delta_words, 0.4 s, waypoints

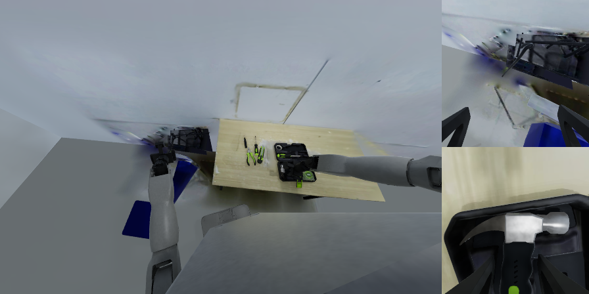R 490 871 261, -21 98 5, 21 -1 98, 44. L -361 724 337, -31 63 71, 95 16 27, 89. Base. Head -15 62. Camera 911, 0 88 47, 100 0 0

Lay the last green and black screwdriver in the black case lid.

R right 1 up 6 near 6 tipnear 1 open 2 L right 0 tipaway 0 close 1 B500500500
